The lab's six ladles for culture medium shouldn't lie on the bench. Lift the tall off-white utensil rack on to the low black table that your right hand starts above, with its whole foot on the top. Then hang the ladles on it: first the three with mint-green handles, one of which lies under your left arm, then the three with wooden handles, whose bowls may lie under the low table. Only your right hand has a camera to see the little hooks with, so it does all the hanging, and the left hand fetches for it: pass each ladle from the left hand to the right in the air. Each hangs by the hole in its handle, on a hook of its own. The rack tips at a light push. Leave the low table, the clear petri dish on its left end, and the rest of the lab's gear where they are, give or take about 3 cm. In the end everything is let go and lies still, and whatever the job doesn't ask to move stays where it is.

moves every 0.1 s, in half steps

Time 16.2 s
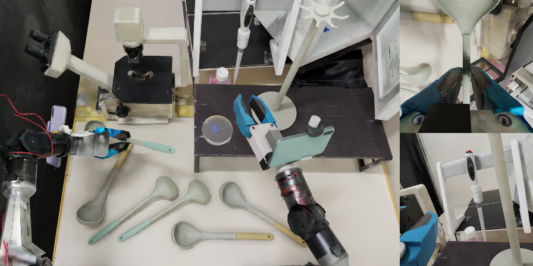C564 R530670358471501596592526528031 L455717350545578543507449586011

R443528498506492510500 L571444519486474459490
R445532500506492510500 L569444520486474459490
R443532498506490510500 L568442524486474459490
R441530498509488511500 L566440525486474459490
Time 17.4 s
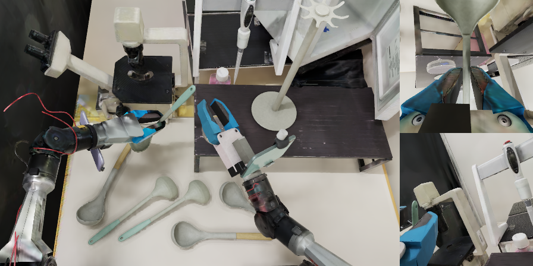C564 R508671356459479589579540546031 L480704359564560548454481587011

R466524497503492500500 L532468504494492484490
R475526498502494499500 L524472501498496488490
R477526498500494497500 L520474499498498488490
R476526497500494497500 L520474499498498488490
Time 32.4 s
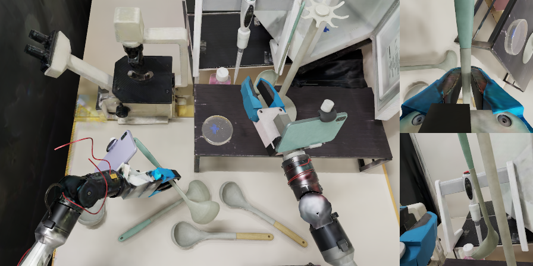C564 R534658362473500596593526526029 L490719322553576537561435545009

R473540481482476497500 L552446527537540500492
R473534478480478498500 L552446527537540500492
R473526478482478500500 L552446527537540500492
R475522477479480500500 L552446524537540500492
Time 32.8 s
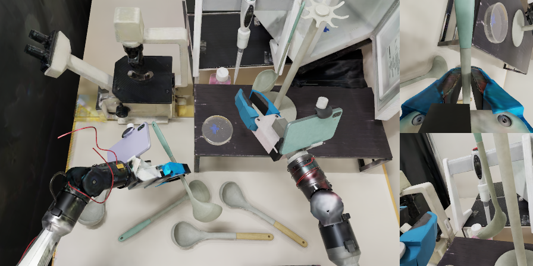C564 R530665358461512591590527535029 L498715326560571536570431519009

R474522475479480497500 L552446524537538500492
R474524475476480499500 L551444523538538499492
R476532478475482498500 L551446523540538500492
R476534481473482499500 L552446521540538500492
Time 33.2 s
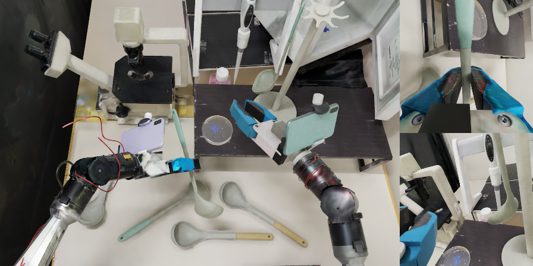C564 R527669352452524584586529541029 L505712330566566535573432492009

R476534481473482496500 L551446520540538500492
R476532481473482496500 L550446518538538499492
R477528483475484498500 L544448515536534499492
R484518490482490500500 L535454504527528498492
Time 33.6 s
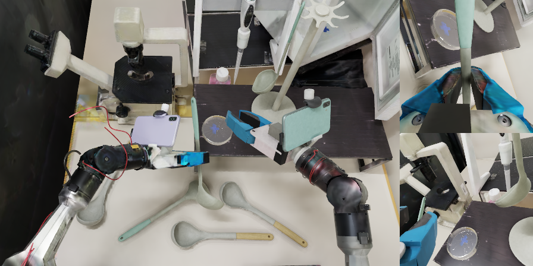C564 R524674347446537575584532545029 L511709335571561534570437467009

R486514493484492500500 L531458497523524496492
R489512496486492502500 L529462494520522496492
R487512498486492502500 L529462494519522497492
R489510499488492502500 L526460494517520499492
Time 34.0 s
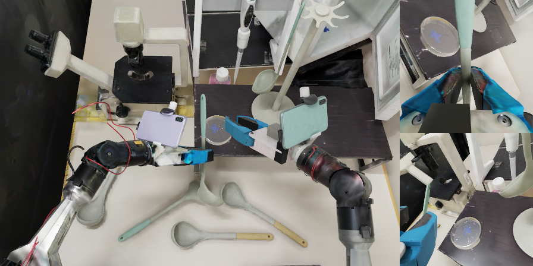C564 R523676345444543570582534545029 L514708336574559532567440456009

R489508499488494502500 L526460494516520497492
R489508499490494501500 L525462492517520496492
R487508498488494502500 L525462492517520496492
R488504502491496502500 L519464492515516496492
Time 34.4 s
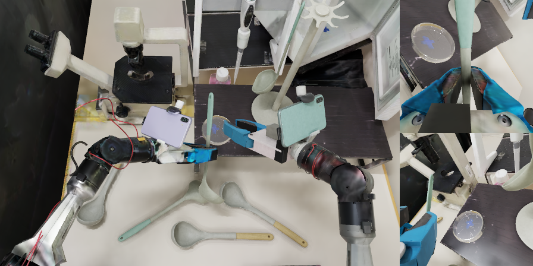C564 R523678343442548566581535546029 L517707337576557530563444446009

R490502506495496504500 L515464490510510497492
R492498509 L511464488507508496492
R493498511 L510466487505506496492
R491496511 L508466488505506496492
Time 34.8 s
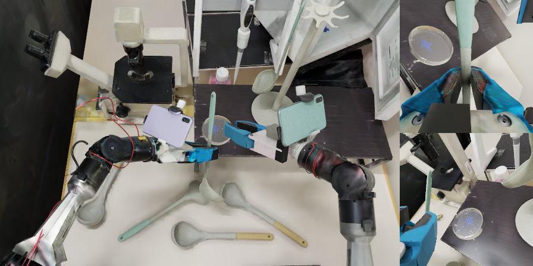C564 R523679343442549565581536546029 L518706337577556530562445444009

R488494510 L508468488505506496492
R489494509 L507474489505506496492
R492492506 L504482492
R495494504 L502486496
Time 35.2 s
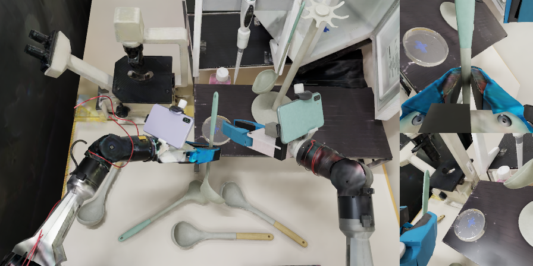C564 R522679344440549564580537546029 L519704336578555528560444442009

R500494503 L499488498
R500496503 L498492501
L498496501
hold
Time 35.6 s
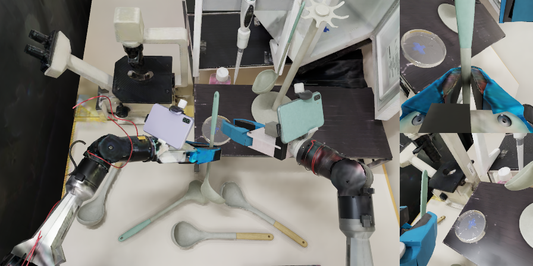C564 R522678344440548564580537547029 L519702336579555528559445442009

hold
hold
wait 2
R490504506493508501500
R478506514488514502500
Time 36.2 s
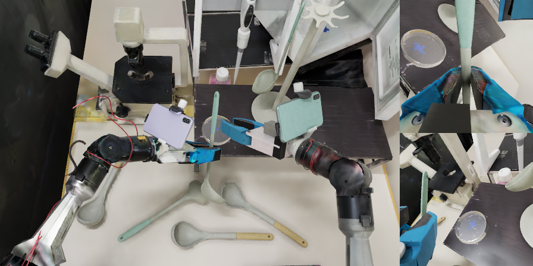C564 R521678344440548564580538546029 L519702336579555528559445442009

R471508519486520502500
R473512523486522502500
R475520529490518501500
R480524535494510500500
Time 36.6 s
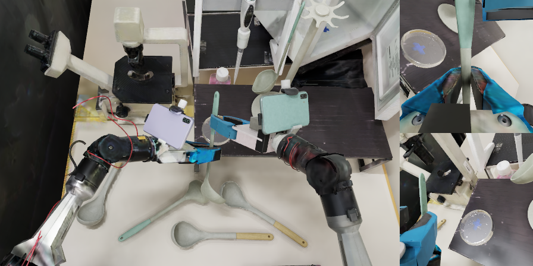C564 R514680348447553566584542534029 L519702336579555528559445442009

R486522533
R488518526
R493508514
R498502507
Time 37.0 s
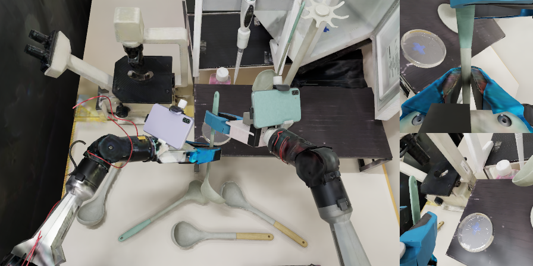C564 R512683351447553566584542533029 L519702336579555528559445442009

R503502503502502499471
R504502502502502499471
R504502502502502499485 L500502500498500501532
R502504499500500500493 L500504500498500501532
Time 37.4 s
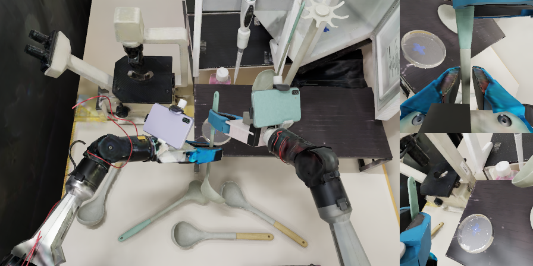C564 R512683352447553566584542533007 L519702336579554529559445441027

R503502500502500499493 L488496495498500501522
R503498500502500499493 L474490491
R503496500 L453478482
R503496500 L437466478
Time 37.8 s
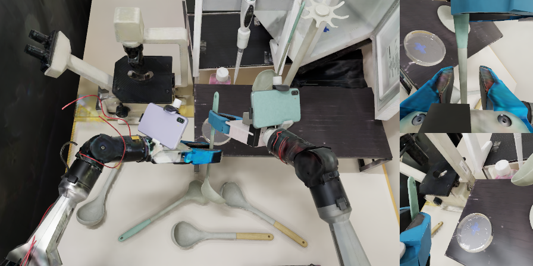C564 R512684352448554566585542533007 L516699334579554528558444441039

R503496500 L437476478493492504500
R502496499 L445490478487486503500
R517488501504502499493 L455510484479478502500
R534480506507502496493 L457524487473472505500
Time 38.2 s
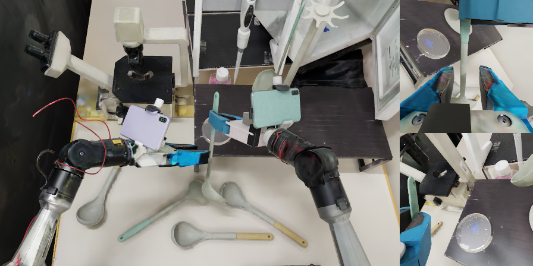C564 R513683352448553567585541533007 L507694330578555531562441449039

R551470507512502495493 L461538485467468504500
R559460505513502494493 L463544487466466503500
R562452502516502494493 L465548493464462501500
R564448501516502494493 L468546496466460500500
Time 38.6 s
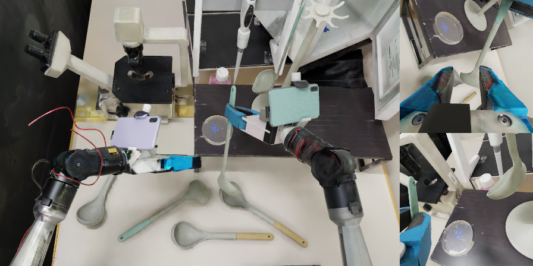C564 R524679355453551572588535533007 L502699327571562533570434472039

R565448500516502494493 L471546496466460500500
R565448500518502493493 L472548495467460502500
R565448500516500491493 L472548495467460502500
R564448501518500490493 L472548495466458500500
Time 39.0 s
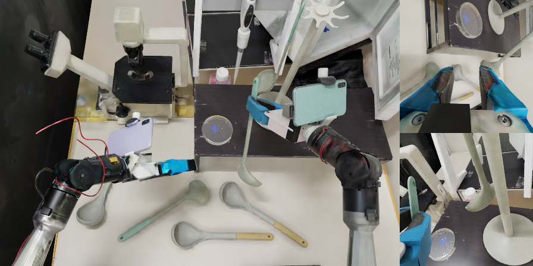C564 R538672357458546578590527533007 L498704325564568535573432500039

R562448499519500492493 L472550495467458499500
R561452501519500492493 L473548496467458499500
R561450501519500489493 L475548495470458499500
R561448501519500489493 L474548494470458499500
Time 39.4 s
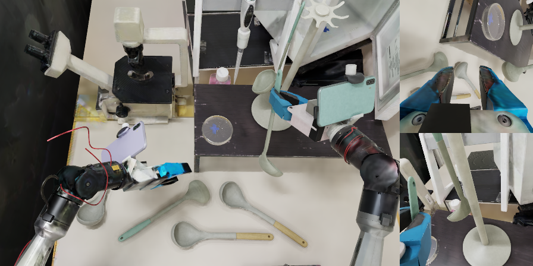C564 R550665359463540584593518533007 L494711322557574535569434528039

R561450504519500489493 L474548494470458499500
R560454506519500489493 L474550494470458499500
R560460512519500489493 L474550494470458499500
R561464516518500490493 L475548492472458501500
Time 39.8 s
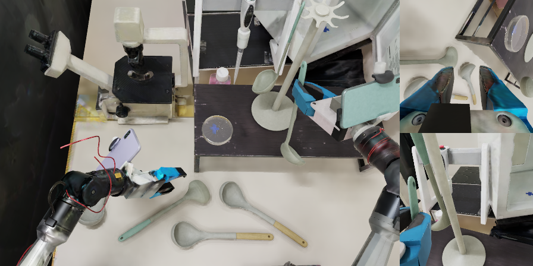C564 R563658361468533589595508531007 L491718319550580534559440554039

R561464522519498489493 L475548492473458499500
R560462528519496489493 L475548489473456499500
R557462533519496489493 L475550489472456501500
R554460536521496488493 L477550488472456501500
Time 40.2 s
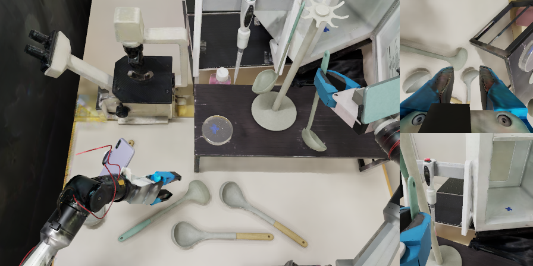C564 R575653367471526592595499530007 L488723317543584532543449575039

R552460540522496489493 L476552487473458502500
R549456542524494488493 L473556481470458502500
R546450545525494486493 L472558479471458503500
R543446545525494486493 L473558478471458503500
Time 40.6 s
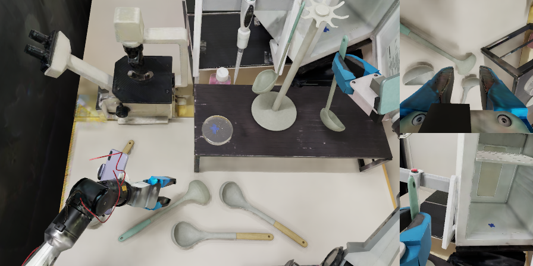C564 R585648374472517594595488531007 L485730315537588529523461589039

R536440546527494485493 L473558478470456505500
R530434545528496484493 L473558478471456506500
R523430543528496484493 L473560478471456506500
R518426543530496483493 L472560476471456506500
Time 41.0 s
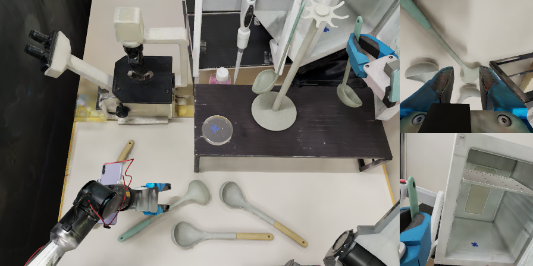C564 R591639382471507596592476529007 L482736311530592524501475597039

R505428540528494484493 L472560476472456508500
R495434538527494482493 L474558475472458508500
R488452523519494489493 L479546484482472507500
R480460517518496490493 L479544484482472507500
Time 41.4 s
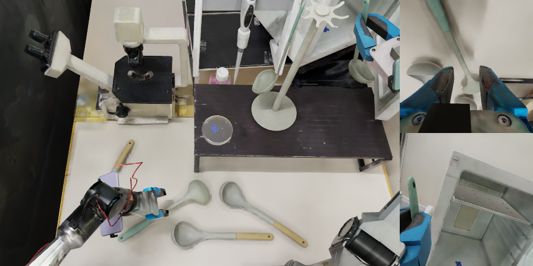C564 R592631389470498595590465528007 L480741308525595518480487597039

R476464515517496489493 L477546483481470508500
R478468511515496490493 L479540484484474509500
R476482502510496494493 L479538484487478509500
R476492497506498498493 L481536487488482508500
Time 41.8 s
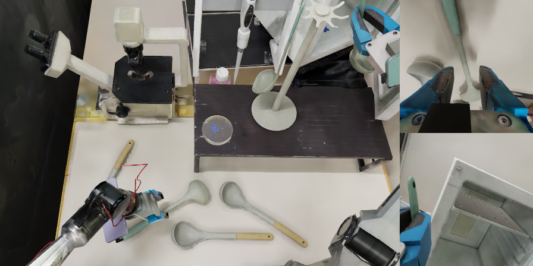C564 R590629391469495595588460527007 L479745306522596514468493594039

R476496494 L481534487488482508500
R474492488 L481532487488484508500
R476486487506498498493 L482528489491488508500
R477484485506498498493 L482530489491488508500
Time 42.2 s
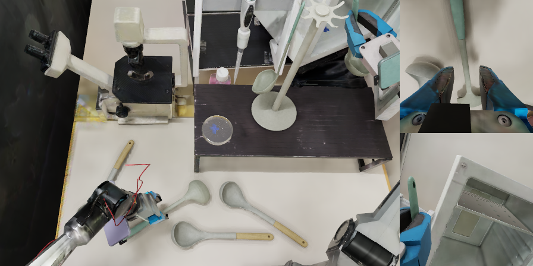C564 R587632391469496595588461527007 L478747305520597512458498591039

R478484487507498499493 L484532487491486508500
R480486488507496499493 L481534487489486509500
R481484490506496498493 L482528489491490508500
R484482490506498498493 L482522491495496507500
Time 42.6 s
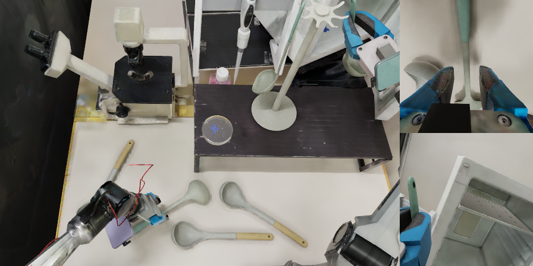C564 R586632390469495595588461527007 L478749304519598510452500588039

R485482492 L485520495498498507500
R487482490 L486518493498500507500
R489482491 L486516496498500507500
R489484491 L486516496498500507500
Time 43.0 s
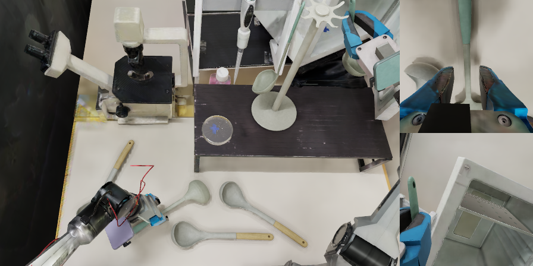C564 R586631390469494595588460526007 L477750304518598509452500587039

R489486491 L489514496
R492490494 L493510498
R495494497 L497504500
hold
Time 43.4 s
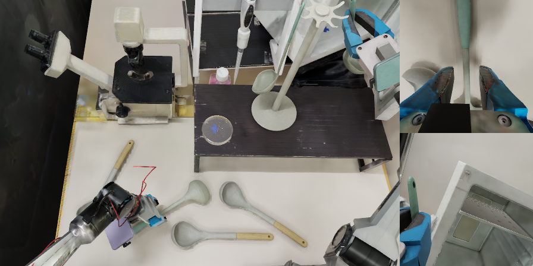C564 R585629389469493595588459526007 L476751303516598509452500587039

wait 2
R495496504 L504522502
R494490505 L508542504
R494488505 L507544505
R494500505 L513536512
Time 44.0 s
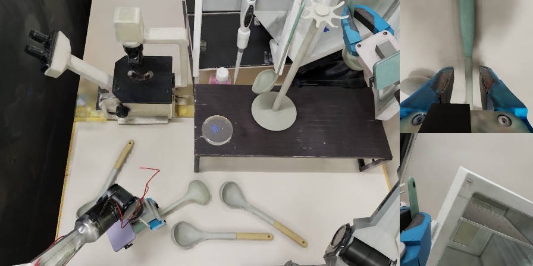C564 R582626388467491594587458526007 L476757302514599506452501587039

R497516505 L514528517
R498520507 L513526515
R501516504 L510520512
R503508500 L511516509
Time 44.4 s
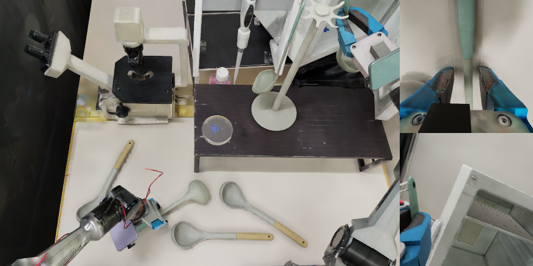C564 R581628389466492594587460528007 L477762303514599507452501587039

R503506500 L509514511
R506506500 L509510511
R503506500 L509508511
R500508500 L509508511
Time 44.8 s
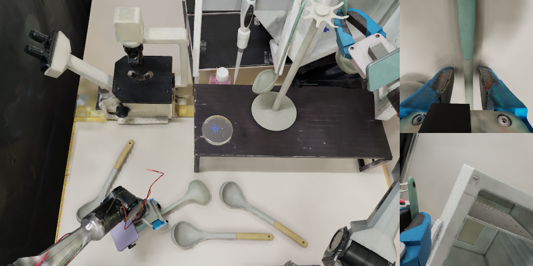C564 R580629389467493594587460528007 L477763303514599507452501587039

R499506498 L508506509503500497461
R497506500 L508506509503500497461
R501504502 L505506509503500497477
R504502502 L502502506502500499491
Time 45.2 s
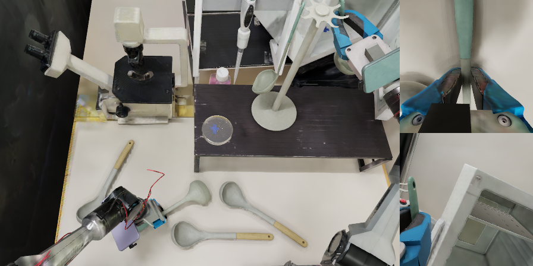C564 R579629388467493594587459527007 L478763303515599507452501588010

R504502502 L502502506502500499491
R504502502 L502502506502500499491
R504502502 L501502504
R504502502 L501502504
R504504502 L503502503
R504502502 L503502503
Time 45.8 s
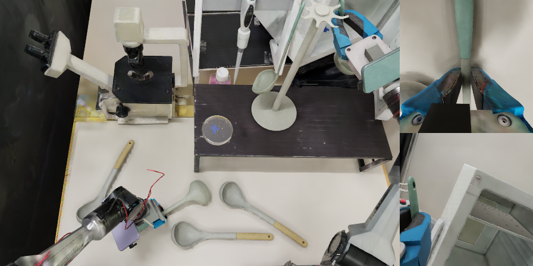C564 R579629388468493594587459527007 L478763303515599508452501588010

R504502502 L503502503
R504502502 L501502504
R504502502 L501502504
L501502504
L503502503
L503502503
L503502503
R503506500 L501492504
R500508500 L501484504
R497512500 L503460503
R493514498 L503436503
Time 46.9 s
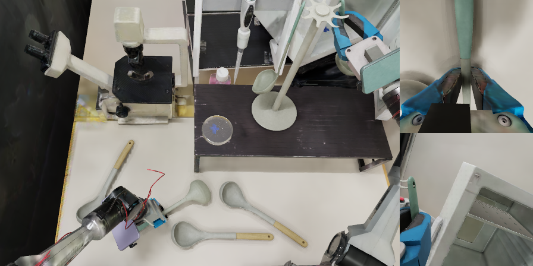C564 R580631388469493595587459526007 L478762304515599508452501588010

R488512495 L504420507507512499491
R484510493 L502416509513520500491
R482506494 L502422512518532500491
R483504496 L503426516523540502491
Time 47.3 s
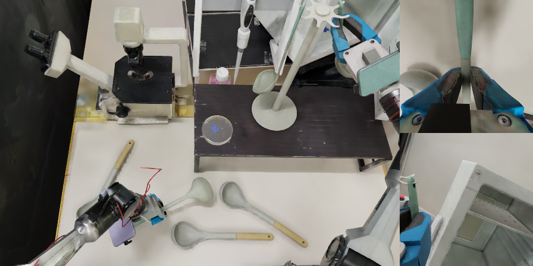C564 R579632388470493595588459525007 L478752305516598512461495592010

R485504497498496501517 L507430518525544502491
R485506497498496501517 L508432519527546504491
R492506478498496501513 L511434519527546504491
R503508461 L511434519527546504491
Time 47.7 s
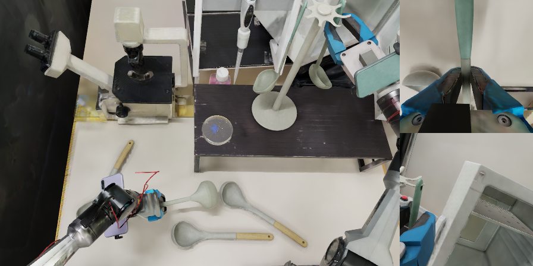C564 R578633386469493595587459526023 L479745308517597520485483597010

R514510439 L514434520527546504491
R523510425 L515434521529546504491
R503516426495496504506 L517432523529544504491
R477518433494492508506 L518432524531544503491
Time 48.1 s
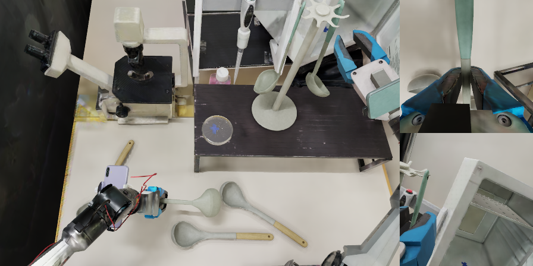C564 R582635375470494595588459525027 L480739311519595526510471595010

R454524442489488512500 L520430527533544501491
R439530447486486514500 L522428526533544501491
R431534453483484517500 L524426525533544501491
R428540456480484517500 L522426526534544503491
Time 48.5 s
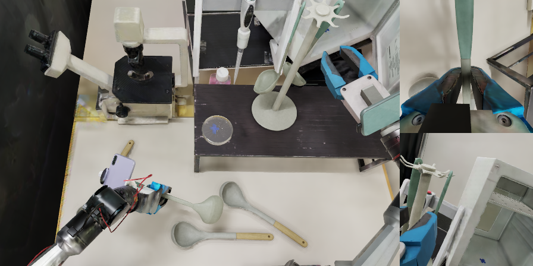C564 R573638367465498594588466532029 L482733314524591534533460585010

R427546460477484517500 L524426525534544503491
R422548461476484518500 L522426523534542503491
R419548461474484519500 L524426522534542503491
R418546462476484521500 L524426522534542503491
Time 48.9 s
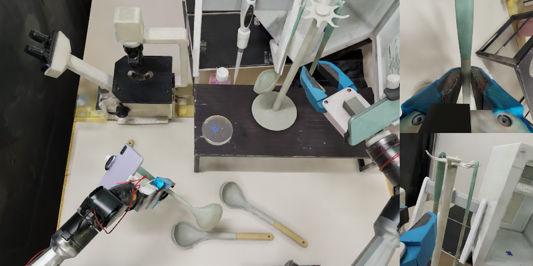C564 R562644361459505591588478541029 L485726318529587541555450567010

R421546462476484521500 L527424519533540501491
R421546462474482519500 L528422518533540501491
R424546463474484519500 L526422518534540503491
R422548461474482519500 L526422518534540503491
